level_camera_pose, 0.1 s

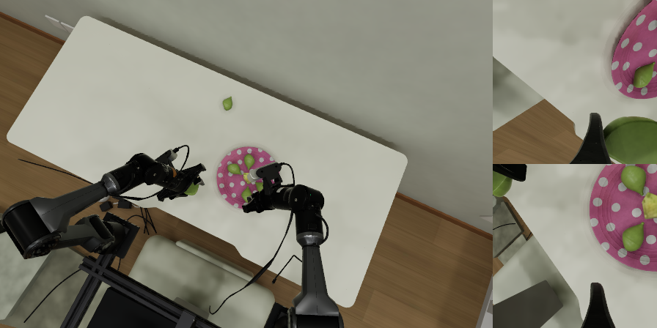R 29 872 62, -49 87 9, 82 42 40, 46. L -169 921 95, 36 92 -12, 81 -25 53, 56. Camera 1097, 0 98 18, 100 0 0
R507718266451587509582542540046 L458730274536592488581475553056

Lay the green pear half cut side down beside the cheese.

R504705261434573519575564517046 L465715268559579480559475577049
